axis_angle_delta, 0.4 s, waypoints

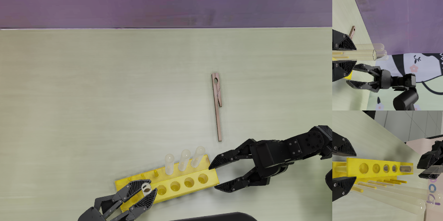R 249 -105 90, -19 76 -62, 97 24 0, 39. L 216 47 165, 57 -82 -7, -82 -57 0, 18. Camera 131 15 1073, 27 -1 -96, -4 -100 0

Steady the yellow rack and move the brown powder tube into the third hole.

right position: 0.0 0.0 0.0; rotation: 0.01 -0.35 -0.94 0.1; gripper: 3.2
left position: -0.1 0.2 2.4; rotation: -0.74 -0.67 0.03 1.4; gripper: 0.5
